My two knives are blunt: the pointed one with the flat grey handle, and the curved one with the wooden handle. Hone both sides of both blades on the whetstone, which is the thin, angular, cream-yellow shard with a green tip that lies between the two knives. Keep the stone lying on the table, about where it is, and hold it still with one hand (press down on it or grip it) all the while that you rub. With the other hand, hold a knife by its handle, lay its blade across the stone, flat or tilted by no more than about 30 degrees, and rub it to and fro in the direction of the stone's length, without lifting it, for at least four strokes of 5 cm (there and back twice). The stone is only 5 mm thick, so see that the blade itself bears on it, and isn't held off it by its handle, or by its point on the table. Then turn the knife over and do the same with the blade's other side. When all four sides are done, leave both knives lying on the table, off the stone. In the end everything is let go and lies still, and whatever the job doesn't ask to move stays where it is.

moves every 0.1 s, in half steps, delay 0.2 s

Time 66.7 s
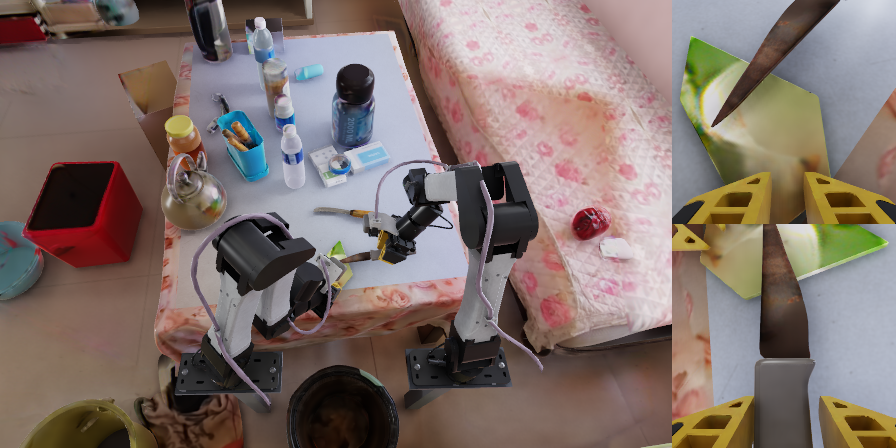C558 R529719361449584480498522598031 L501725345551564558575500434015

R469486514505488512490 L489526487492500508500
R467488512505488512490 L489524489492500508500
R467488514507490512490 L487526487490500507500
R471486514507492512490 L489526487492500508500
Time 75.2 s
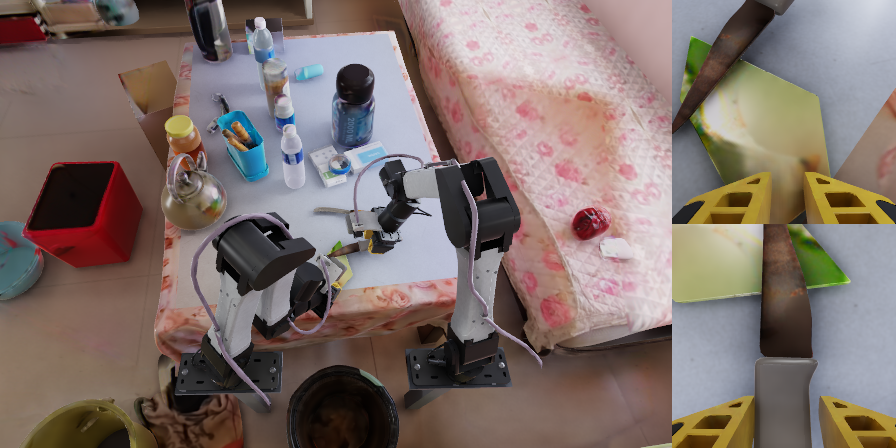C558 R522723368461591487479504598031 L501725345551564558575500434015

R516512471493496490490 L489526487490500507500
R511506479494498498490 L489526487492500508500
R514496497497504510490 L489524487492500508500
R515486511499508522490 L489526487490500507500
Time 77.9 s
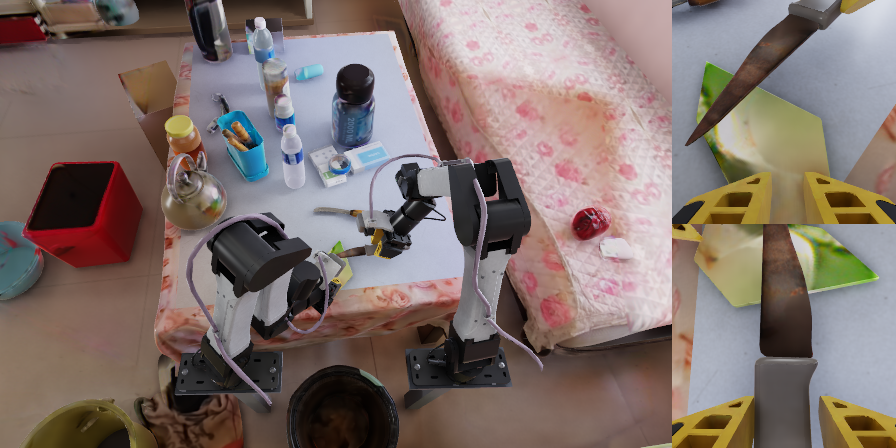C558 R528716364447582479488518598031 L499721348553559561577498436015

R509426527478534529490 L478424507486498457500
R502428528478534529490 L480424505485498453500
R497430526476534529490 L480424501483500453500
R484430527474534531490 L490426499483502453510
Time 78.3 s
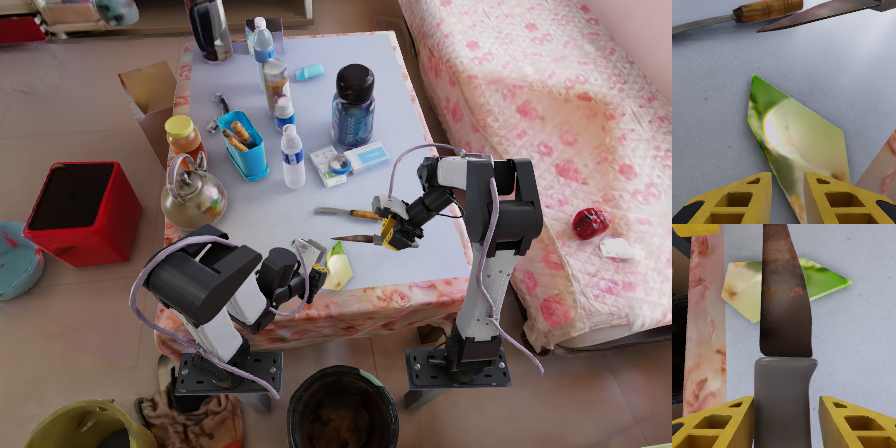C558 R531706366433571478502531595031 L491711350557554562580482443015

R477430527474534531490 L498422504485502451510
R471430526472536531490 L509420511485502451513
R471428524470536530490 L515416519487500451509
R471426524468536530490 L519408527489500451512
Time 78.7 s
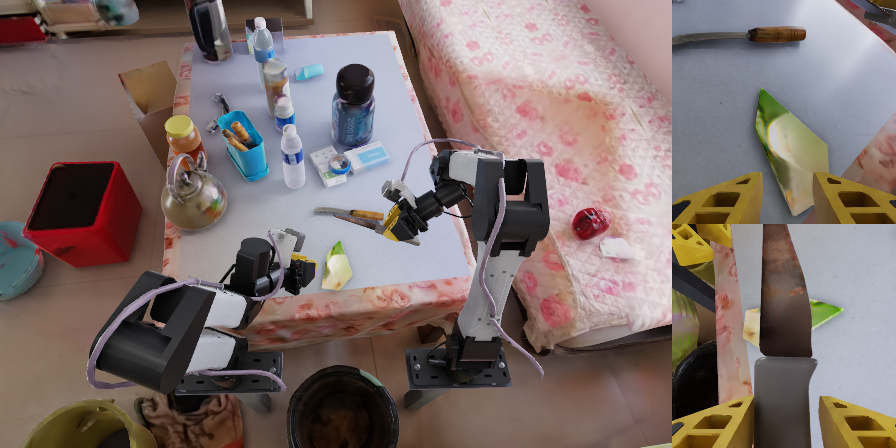C558 R529698367421558481512545589031 L487703349564550559577460450029

R473426523468536530490 L515410527487498453509
R473428523466538530490 L513412527485496453512
R473430519464538530490 L511412527485496453509
R473434509456536532490 L509412527483496453512
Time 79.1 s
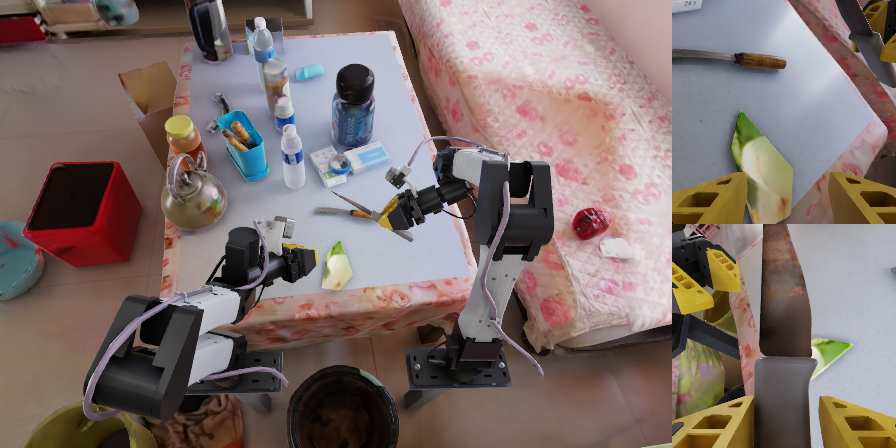C558 R526688370412545490520557580031 L487693353571540559569442456045

R474436505450536533490 L507414524482496455508
R472440504448534533490 L507414524482496455507
R470442500442534535490 L507416524482496455500
R464452494436532535490 L509422525482494455500
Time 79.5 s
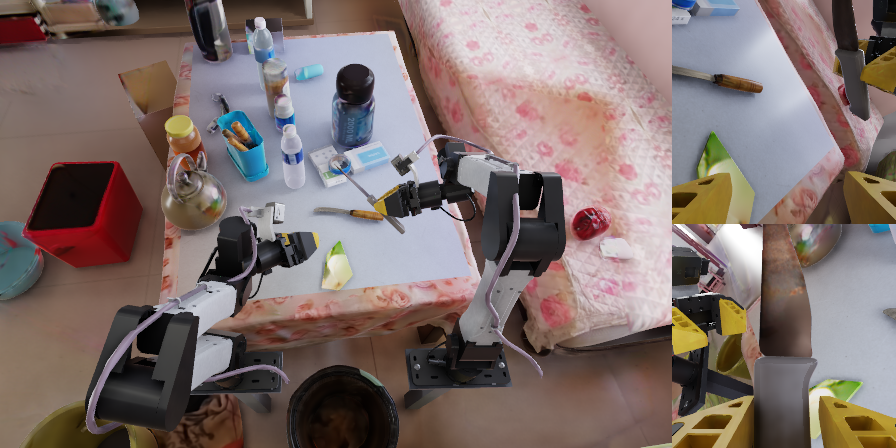C558 R523679374405532505526565571031 L488684356575530559558426466058

R459464486422528536490 L513428525484494455500
R457480484414528535490 L515440525482494455500
R455490490410530537490 L519454525476494455500
R454494494408532535490 L519464525472496456500
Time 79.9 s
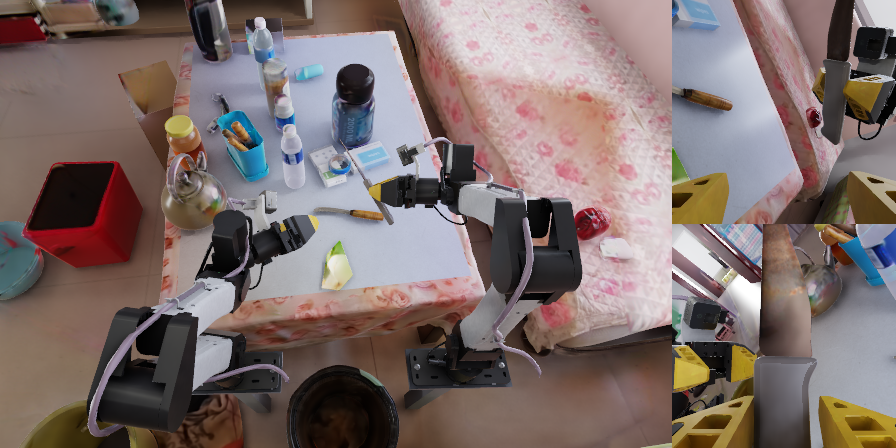C558 R518670376403515517523573564031 L488675359577518562543414472059

R456498506408536535490 L521468525472494456500
R463502516414538533490 L521468525474494459500
R471506526426538528490 L519470525476492463500
R480512531441534521490 L513476523480494469500
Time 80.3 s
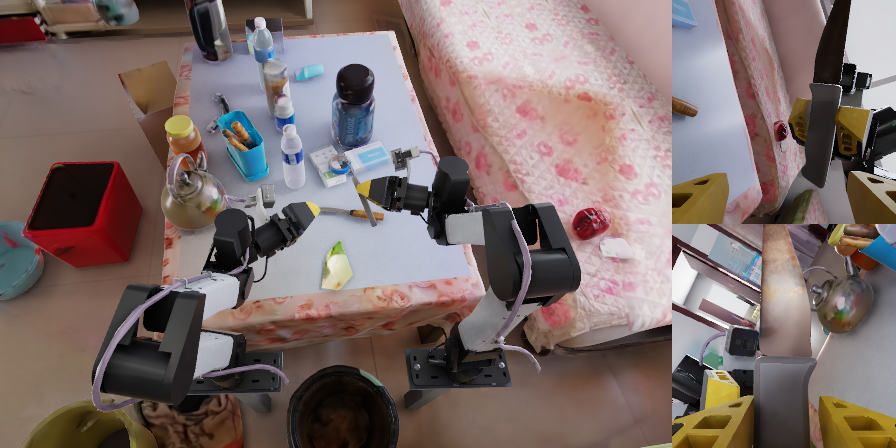C558 R512666373403504523514589544031 L491672361578510562527406481059

R484512533453532517490 L511476523485494473500
R486508531465530516490 L511476523487494475500
R484506529471528514490 L511476521487494477500
R486506527473528513490 L511476521489494479500
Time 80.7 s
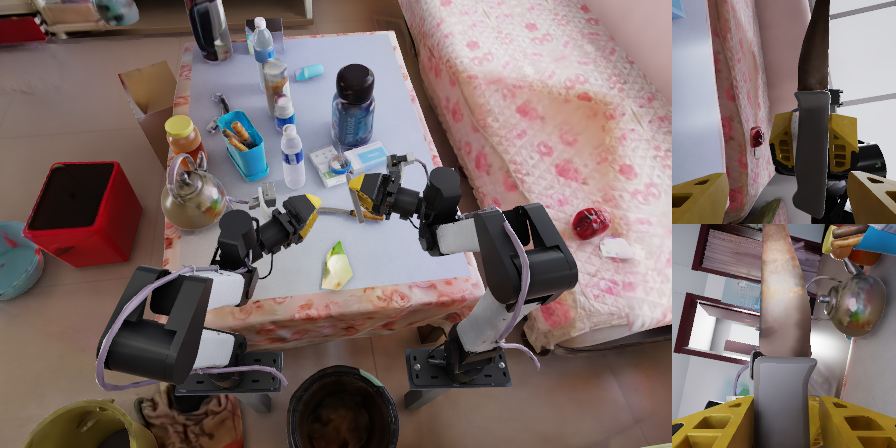C558 R508665374406501533508598520031 L492670363577504564514402490059

R489506525475526513490 L511474521493496480500
R489504525479524511490 L509474521495496480500
R495502524485520509490 L507478518495498486500
R499502520490516505490 L507480514497498490500
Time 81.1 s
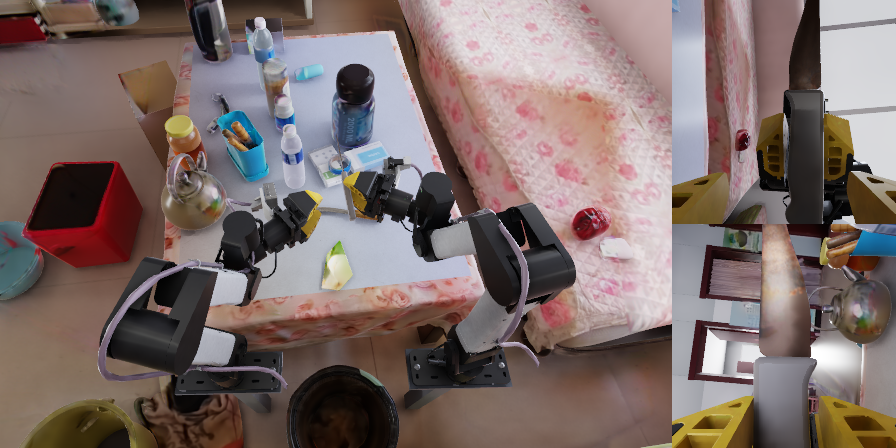C558 R505665376409500541503600507031 L493669365575501566505400496059

R501504518494514504490 L507478512500500492500
R499504514496512502490 L507478512
R497504512496510502490 L507478512
R497504510496508502490 L508482508
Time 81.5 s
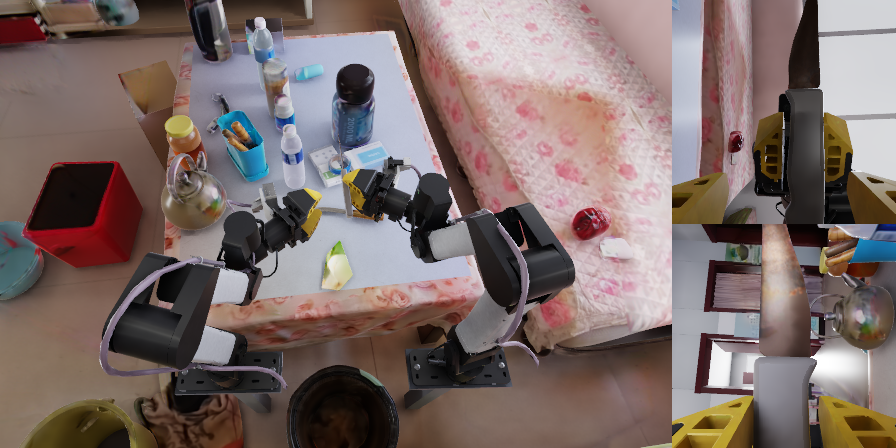C558 R505665377410500545502600505031 L494668365575500567502400498059

R499504510498506502490 L504490504
R502504508 L502496502
R500506506
R498508502
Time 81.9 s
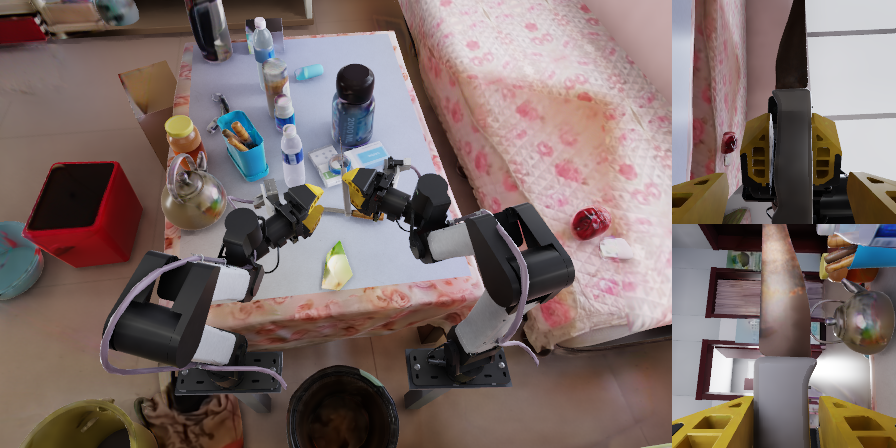C558 R505664378412499547501600504031 L494666366575498566500400497059

R498508502
R498508500
R500506500
hold
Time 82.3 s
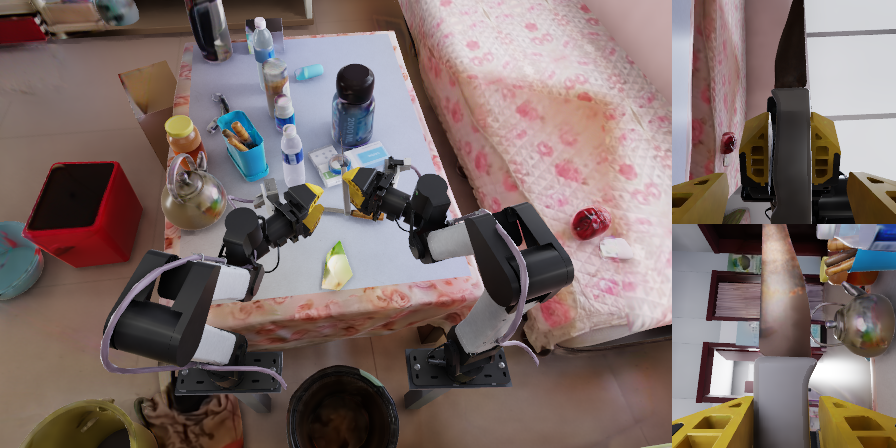C558 R505665378412500548501600503031 L494666367575498566500400497059

hold
hold
L512500501498500502500
L522502503496502502500
L534500506
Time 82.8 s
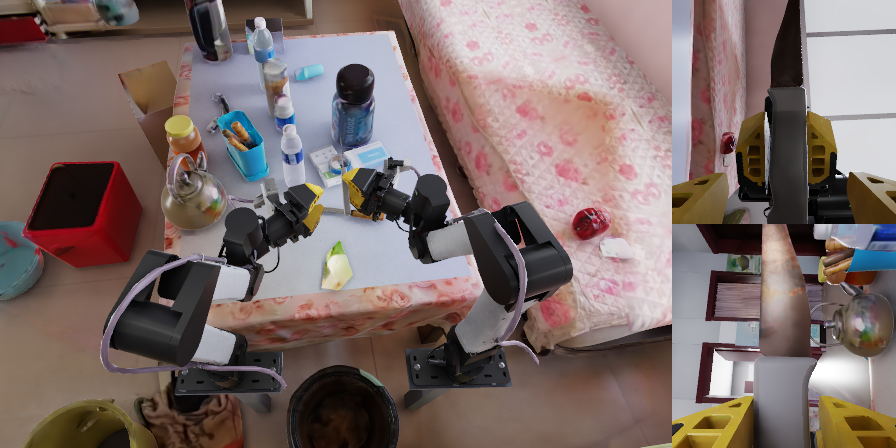C558 R505665378412500548501600503031 L495666367575498566500400497059

L536500508496500500500
L530506508
L522508507494496500500
L518508507496496500500
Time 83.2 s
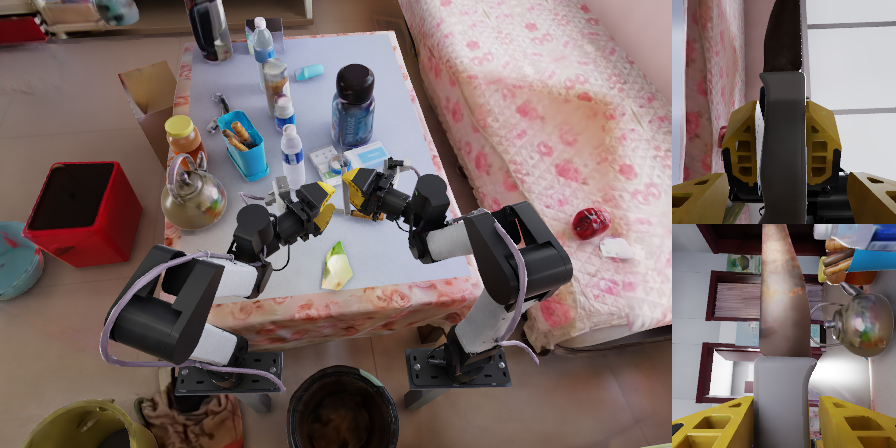C558 R505665378412500548501600503031 L502665367577499564500400498059

L518506505
L514506505
L510502505
L510502505
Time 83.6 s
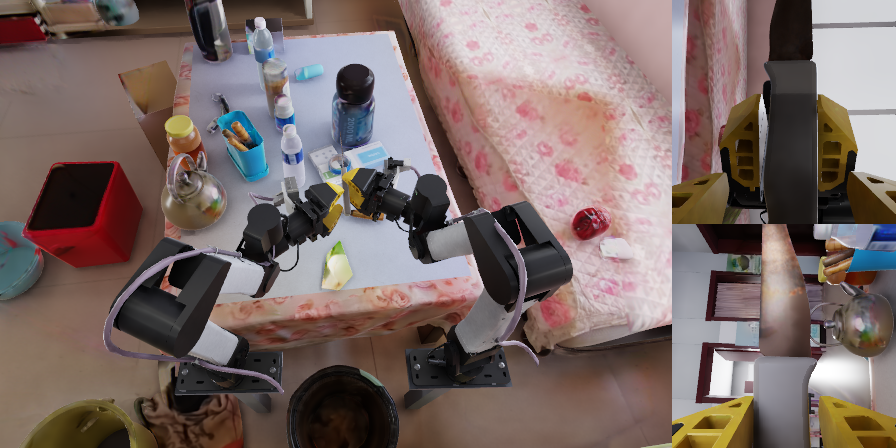C558 R505665378412500548501600503031 L505666367577500564500400500059

L512500505
L512500503
L506500504
hold
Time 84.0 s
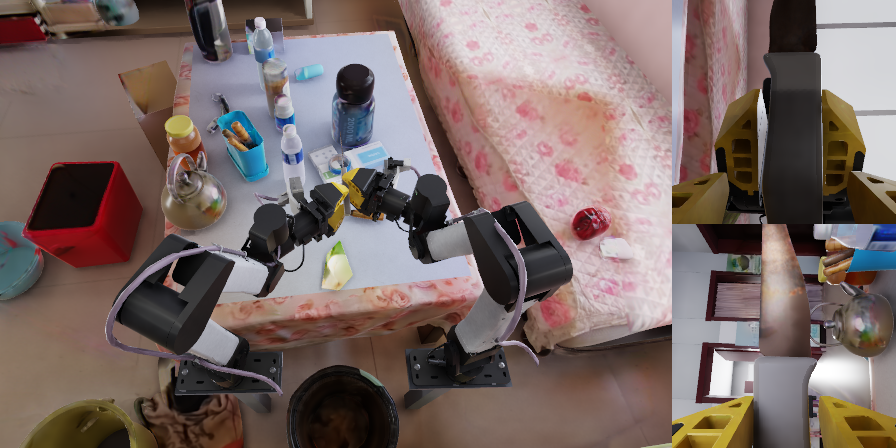C558 R505665378412500548501600503031 L508666367576500565500400500059

hold
hold
hold
hold
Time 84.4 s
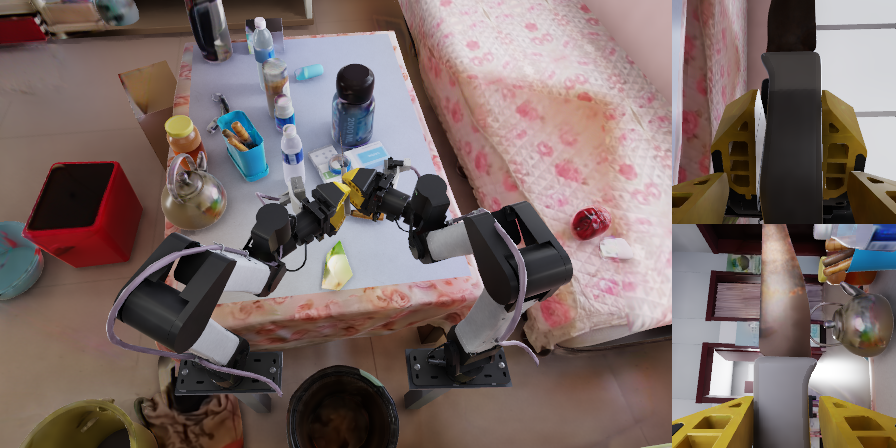C558 R505665378412500548501600503031 L508666368576500565500400500059

L500502500498500500460
L500502500498500500460
L500500500500500500462
L500502500500500502470
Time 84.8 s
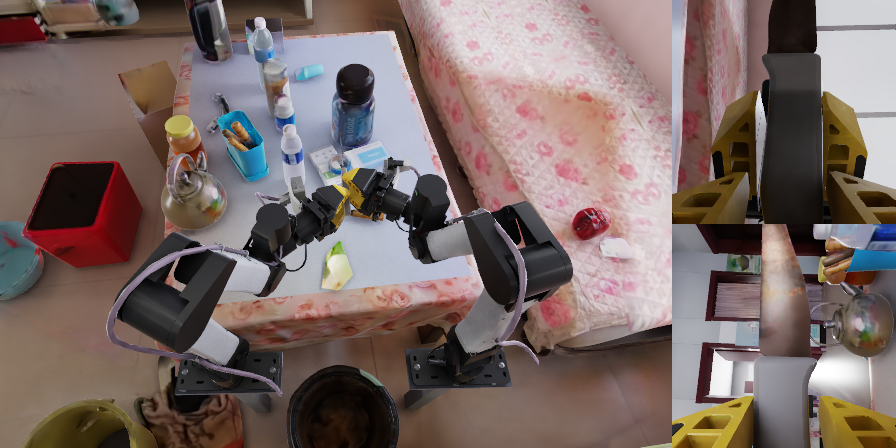C558 R505665378412500548501600503031 L508666368576500565500400500031

L500502500500500502470
L500502500500500500470
R498498500500500500521
R500498500500500500521
R500498500500500500518
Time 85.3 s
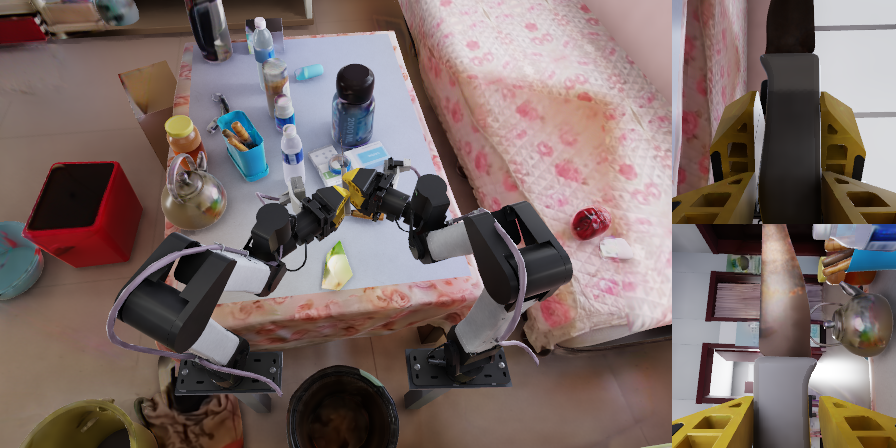C558 R505665378412500548501600503033 L508666368576500565500400500031

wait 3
R508498500 L492498498
R516498501 L488498497
R530502496502500496500 L474500497502502502490
R544504492502500494500 L462502494504504504490
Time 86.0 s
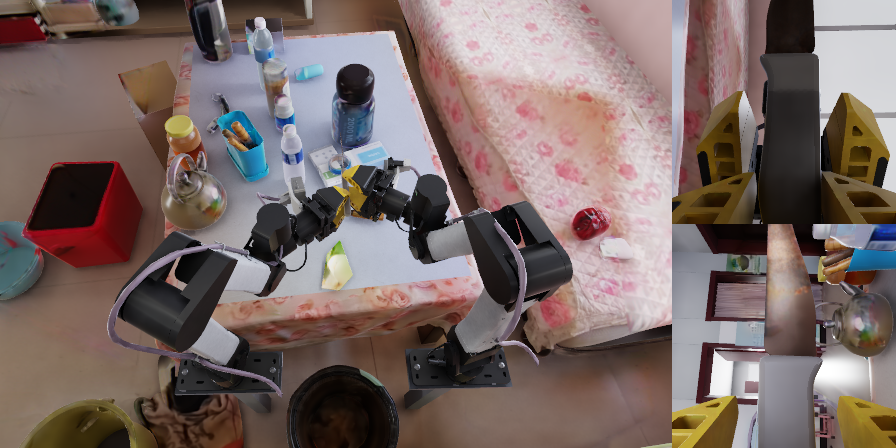C558 R505665378412500548501600503051 L508667368576501565500400500031

R539514478509498482500 L453508489509512511490
R528518467516496473500 L455516480515522519490
R516526455524492463500 L459524472523534527490
R514528455530492458500 L464530466526540531490
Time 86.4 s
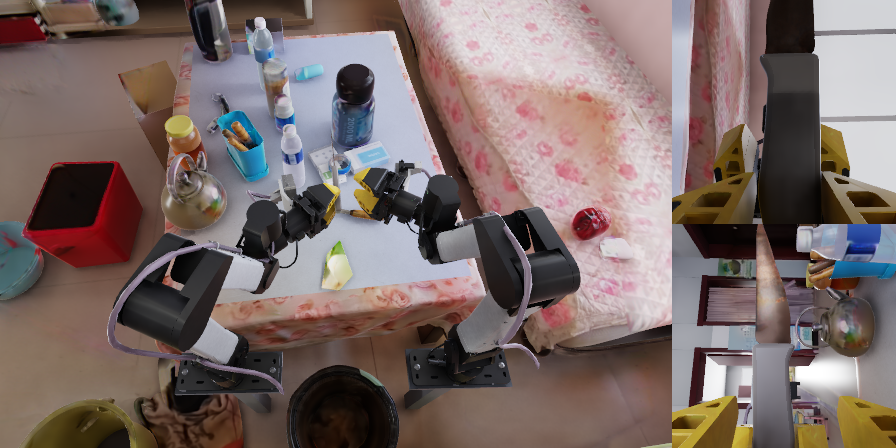C558 R512670377413508549509600500051 L501667370576501565503400499031

R512530455535492454500 L466534462530546534490
R512532457539494452500 L470536462530548534490
R514532461541496450500 L470528466534550534490
R514538465539498448500 L470514470542552532490
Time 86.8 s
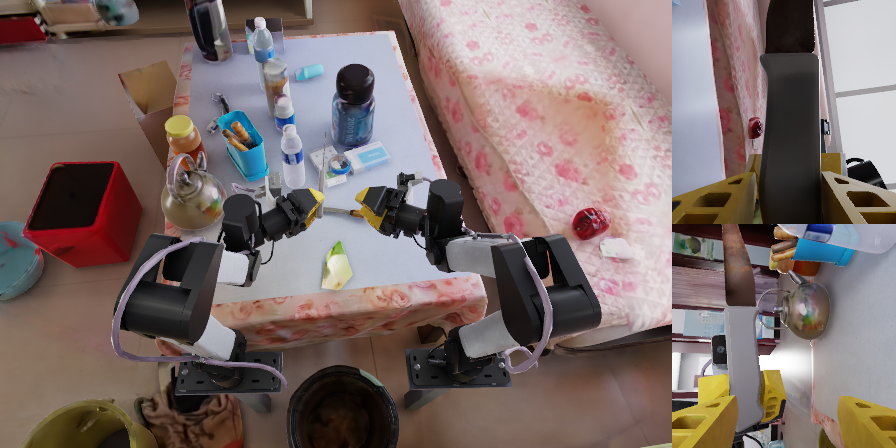C558 R514676368414524545531595508051 L492674368584510554517402491031

R512540465537496448500 L467508472550552531490
R512542467535498448500 L465502472557552529490
R506546470535498448491 L463498476563552527490
R499548474533500446491 L461492484575552526490
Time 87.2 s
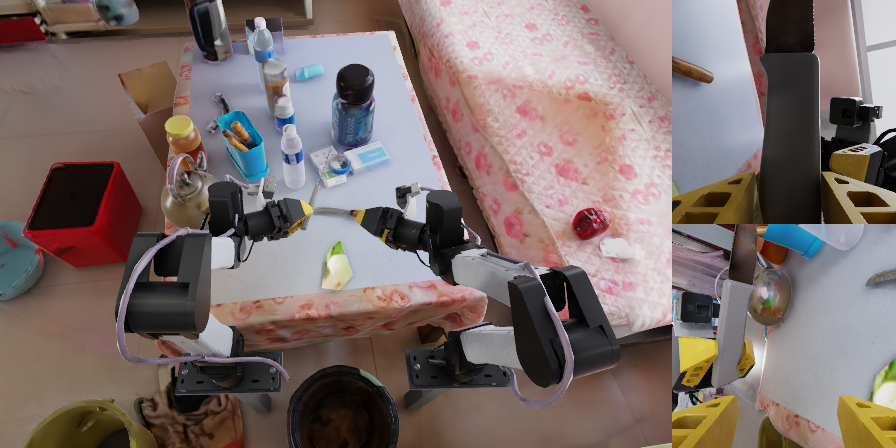C558 R515682361419537546550584520051 L487681365590522538529405487031

R489554477529502445488 L458492492583552525490
R485554481529504445493 L452498495583554525490
R485556485527506445490 L450508501585554525490
R487560487525508443492 L448518505585556527490
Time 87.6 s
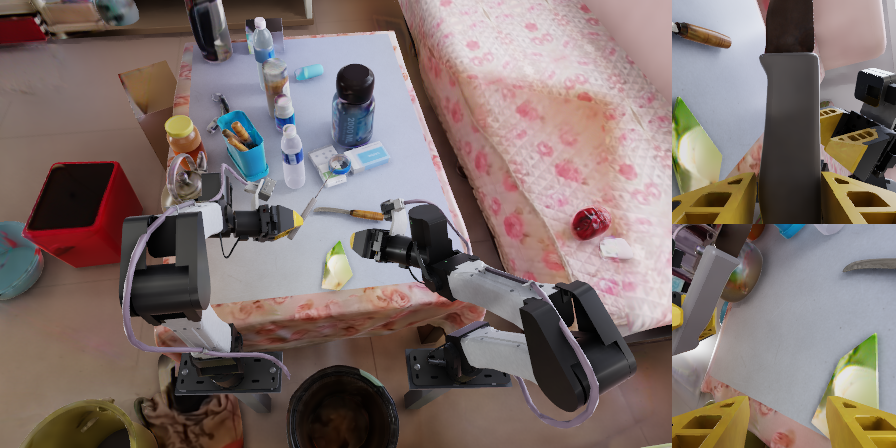C558 R511690354429551548569562537036 L481685361593532519537411472031

R489564489525510443489 L451532509585556529490
R488562491525512443493 L455546510580554530490
R488554495529512445490 L462552508570548530490
R484542499531512448492 L466550504557542527490
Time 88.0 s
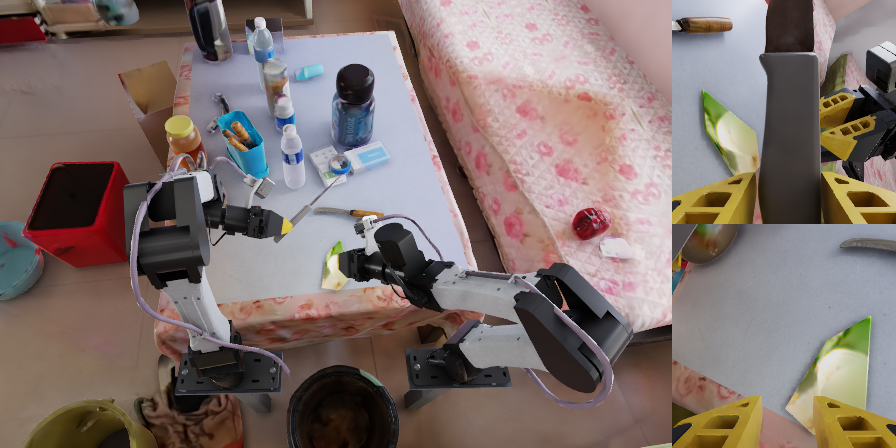C558 R505701347442564551581537545023 L474690362591542504536428440031

R479532509532512456495 L466548502543538524490
R477526513532512464500 L466550500537536524490
R489534515525512473500 L466550500533536526490
R495538518519512483500 L466552500531534526490
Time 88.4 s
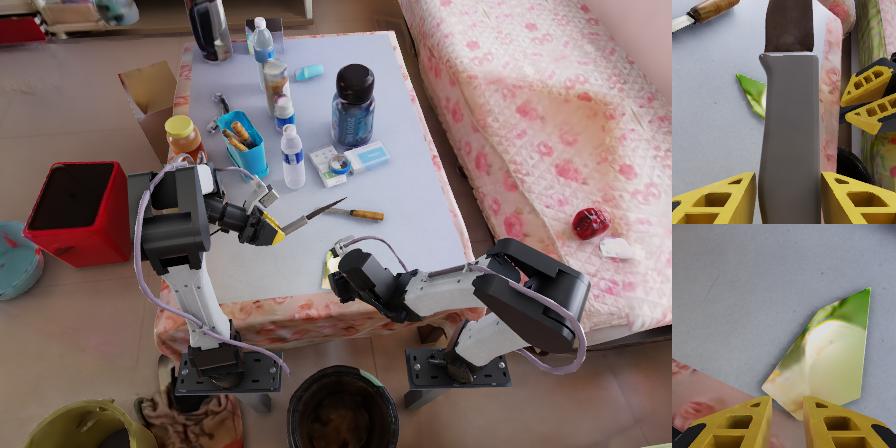C558 R501711343459571558586510549015 L470699362583556496529451418031

R499530518515510491500 L470552502531534526490
R499522514510508495500 L474552499529534524490
R499508510508506498500 L493550490525534523490
R502502506504504496500 L511550481521532521490
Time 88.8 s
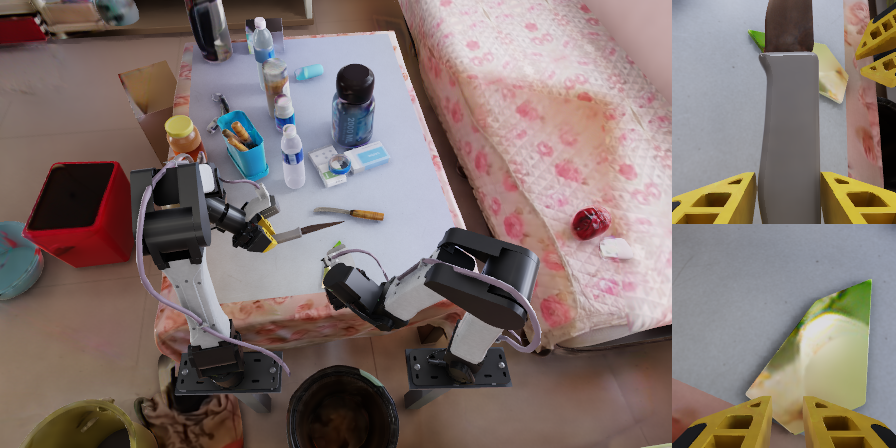C558 R501718345465569563588501547015 L464707363571570494521470407031

R500498504504504498500 L520536471509524513490
R500498504504504498500 L524526463504516506490
R500498504504504498500 L524518469504512504490
R500498504504504498500 L528512469504510502490
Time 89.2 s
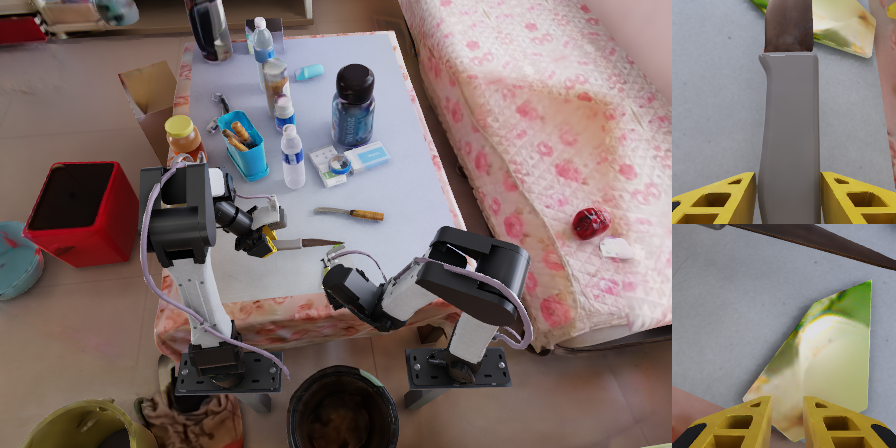C558 R501718345466569564588501547015 L465715363561579492510482402031

R500498504 L527504473504508500490
R500498504 L523498477504506500490
R498498504 L519492481
R496498504 L519492481502502498490
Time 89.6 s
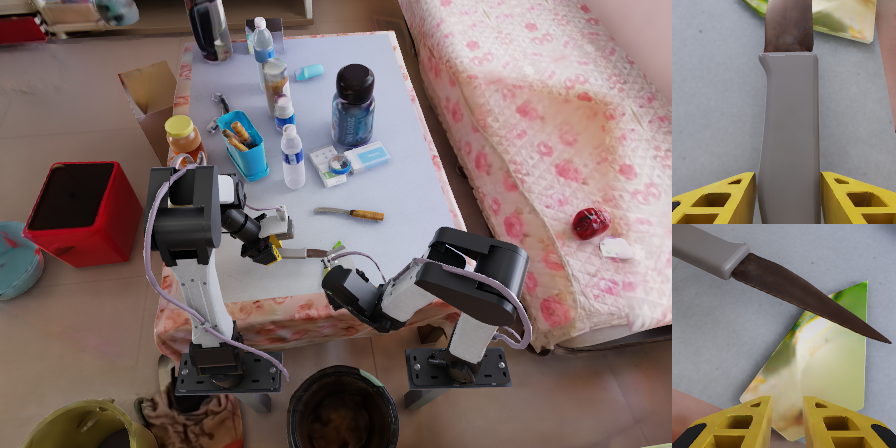C558 R501718345467568565589499546015 L468719360557582490504485401031

R496498502 L519494481504502498490
R496498502 L521496479502502498490
L519494481
L513490485
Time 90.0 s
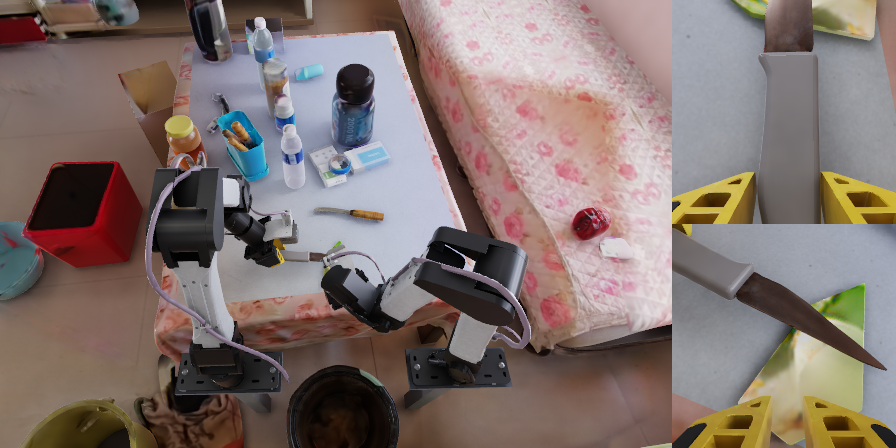C558 R501718345467568566589499546015 L470720360555583491502488401031

L511488487
L509488486
L509488486
L509488486500498494490
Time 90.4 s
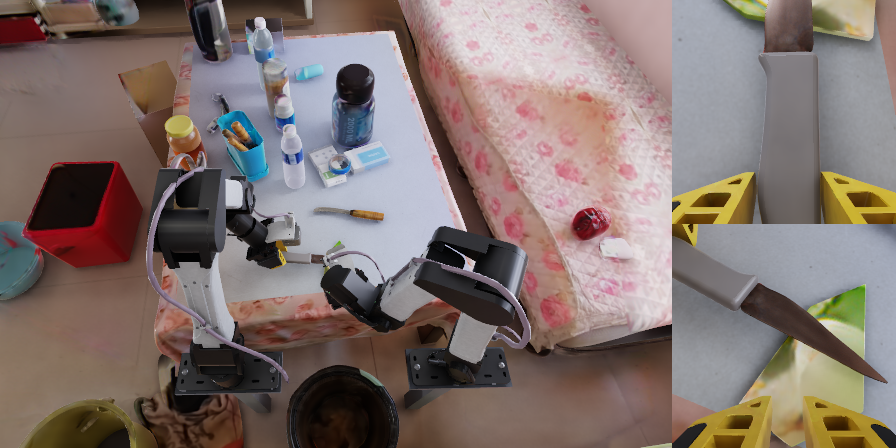C558 R501718346467568566589499545015 L470720359554584490502487401031

L509488490
L508490496
L508492498
L506496498
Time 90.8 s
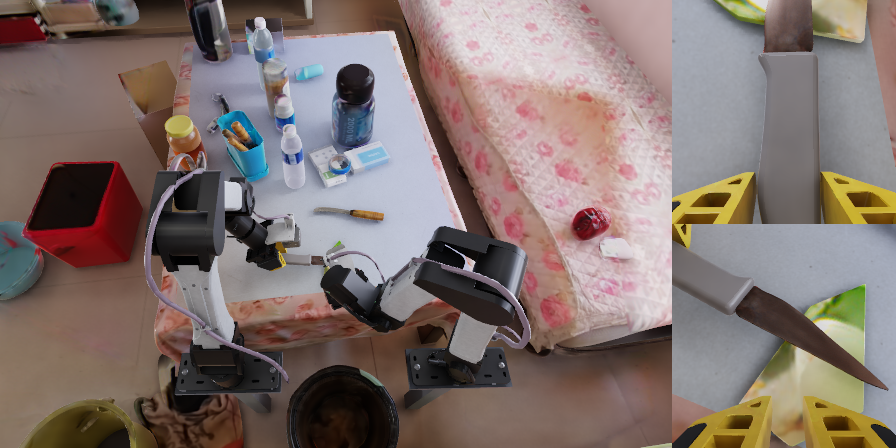C558 R501718346467568566589499545015 L470719358554583491502488401031

L504498498
hold
hold
hold
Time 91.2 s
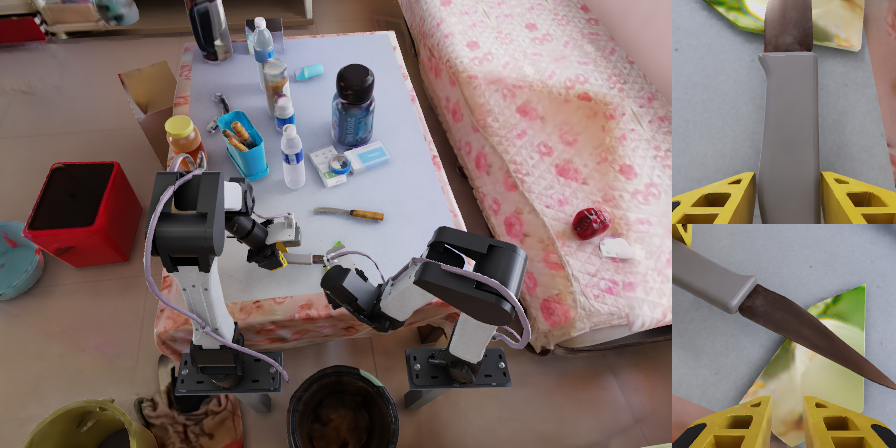C558 R501718346467568566589499545015 L471719358556582491502487401031

hold
R498510498
R496520498500502500500
R498534498
R498540498
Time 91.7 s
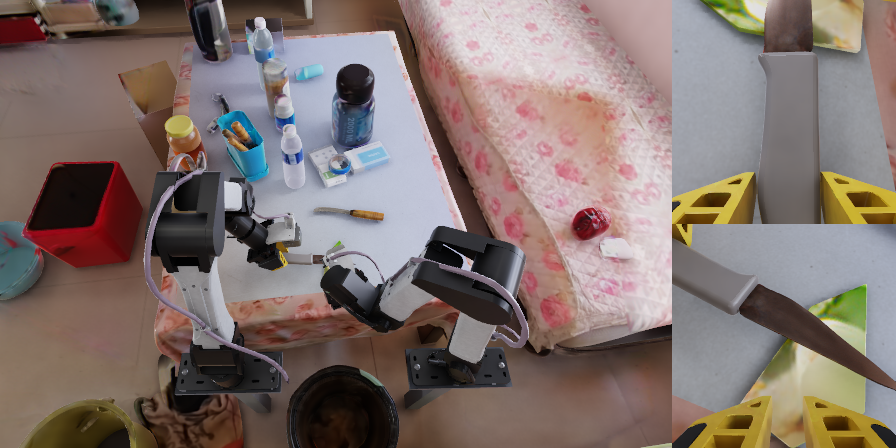C558 R500719346467568566589499545015 L471719358556582491502487401031

R504540494498502496500 L494504500500502504490
R509540490494502494500 L490508499500502508490
R509526490494502496500 L486508499499502510490
R511526487492502496500 L484510499499502512490
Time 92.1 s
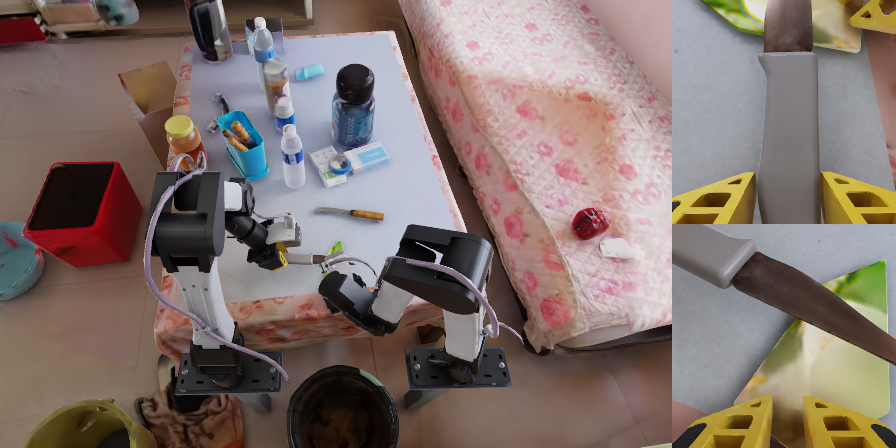C558 R500726345468569565589499545015 L471719358556582491502487401031

R513524485490500493500 L482512499499502514490
R513524485490498493500 L482512499499502514490
R513524485492498494500 L480512499499502514490
R515524485492498494500 L480512499499502514490
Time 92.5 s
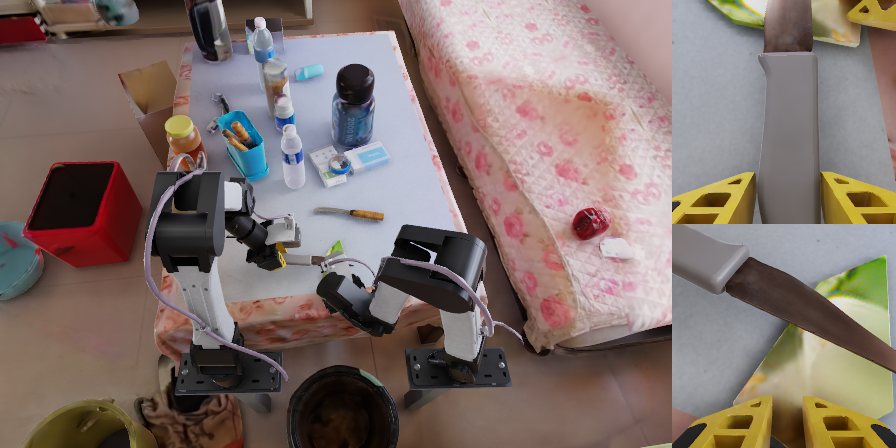C558 R499726346469568566590500543015 L470719357553584490502487401031

R515524485492498494500 L480510499499502514490
R513524483492496494500 L480510499499502514490
R513524483490496493500 L480510499499502514490
R513524483490496493500 L480510499499502514490
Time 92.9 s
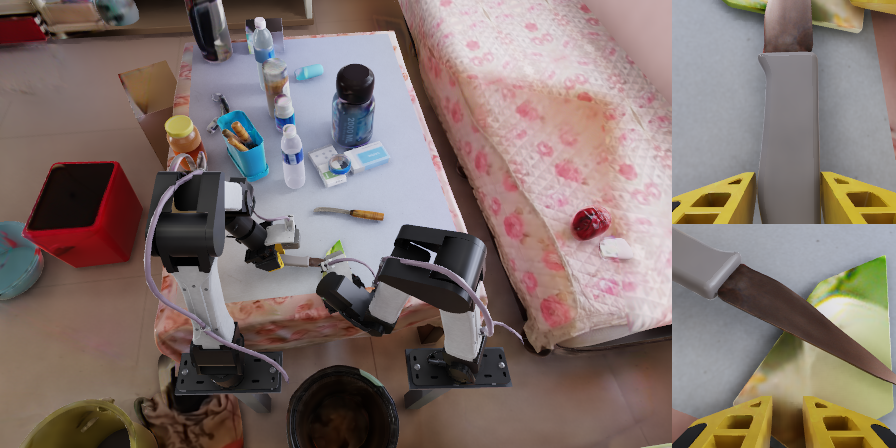C558 R499726346469568566590500543015 L468720357550586490502487401031

R515524483492496494500 L480510499499502514490
R515524485492498492500 L478510501499502514490
R515524485492498492500 L478510501499502516490
R515524485492496494500 L478510501501502516490
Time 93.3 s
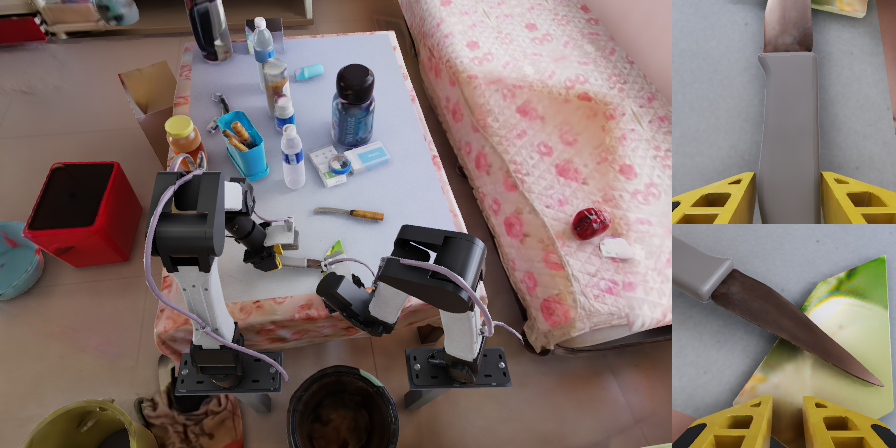C558 R499726346469568566590500543015 L467721357547588490502487401031

R500500500500500500500 L500500500500500500490
L500500500
hold
hold
